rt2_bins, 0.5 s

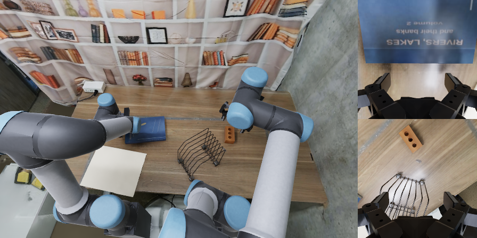R 332 -253 316, 2 1 -100, -67 -74 -2, 85. L 472 332 29, 1 0 -100, -99 -11 -1, 85. Camera -112 -31 1023, 56 1 -83, 1 -100 -1

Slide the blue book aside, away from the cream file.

0 128 128 128 128 128 128 0 133 86 127 128 128 128 0
